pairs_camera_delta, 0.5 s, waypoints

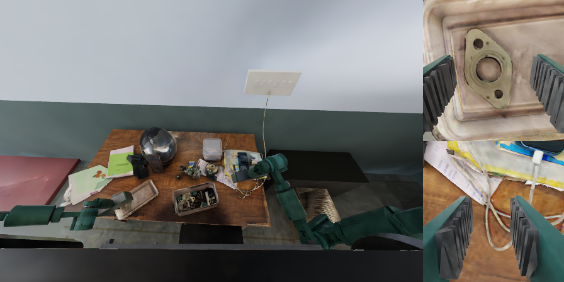R 174 213 780, -6 39 92, 98 -16 13, 28. L -515 370 810, -14 41 90, 84 -44 33, 57. Base. Camera 904, 0 -61 -79

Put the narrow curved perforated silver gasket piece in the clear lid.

R: rotation rx=+0.0 ry=+0.0 rz=-0.1 grip=-1 | L: position x=+53 y=-26 z=-25 rotation rx=-0.4 ry=+4.0 rz=+5.9 grip=+16 | base forward=+0 left=+0 turn_left=+0.0
